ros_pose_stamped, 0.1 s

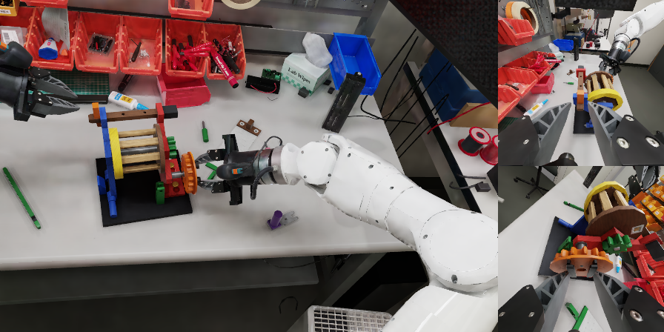R 526 -40 98, 22 78 -58, 77 22 59, 34. L 565 220 225, 23 -83 -50, -96 -28 3, 26. Camera -15 -8 858, 60 -15 -79, 0 -98 18
right_pose: {position: {x: 0.5257, y: -0.0404, z: 0.0981}, orientation: {x: -0.438, y: -0.775, z: -0.443, w: 0.108}}
right_gripper: {position: 0.0339}
left_pose: {position: {x: 0.5649, y: 0.2197, z: 0.2249}, orientation: {x: 0.699, y: -0.513, z: 0.392, w: 0.309}}
left_gripper: {position: 0.0257}

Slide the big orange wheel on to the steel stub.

right_pose: {position: {x: 0.5267, y: -0.0415, z: 0.0976}, orientation: {x: -0.437, y: -0.775, z: -0.443, w: 0.108}}
right_gripper: {position: 0.0000}
left_pose: {position: {x: 0.5650, y: 0.2194, z: 0.2250}, orientation: {x: 0.699, y: -0.513, z: 0.392, w: 0.309}}
left_gripper: {position: 0.0254}
